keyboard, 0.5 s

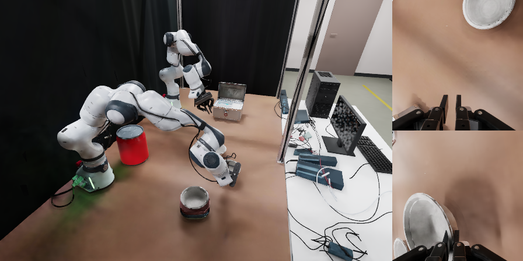R 165 815 870, 30 77 56, -35 64 -69, 9. L 96 648 1341, 42 90 9, -88 43 -20, 14. Camera 875, 0 51 86, 100 0 0

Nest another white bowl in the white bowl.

R> r35 x1
